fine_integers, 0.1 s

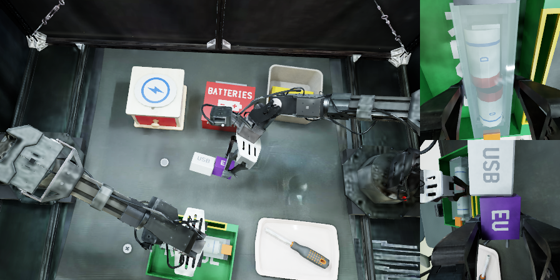R -2 -32 138, -50 48 -72, 79 -11 -61, 42. L -188 39 38, -1 -4 -100, 99 -13 -1, 56. Camera -182 12 923, 30 0 -95, 4 -100 1
-225,-3212,13757,-19071,-14333,1505,4191,-18783,3901,3815,23511,20528,-511,5633

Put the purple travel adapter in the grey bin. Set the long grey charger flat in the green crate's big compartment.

-448,-2668,15024,-18780,-14361,1307,2942,-19450,3711,4597,23494,20332,-853,4432
